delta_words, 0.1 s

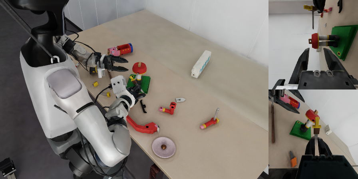R 14 545 590, 42 22 88, 77 -60 -22, 8. L -37 529 715, 96 1 -28, 0 100 3, 39. Camera 624, 0 69 73, 100 0 0

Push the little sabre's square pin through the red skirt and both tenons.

R left 7 down 10 tipleft 1 close 8 L right 3 up 1 away 1 tipnear 2 open 1
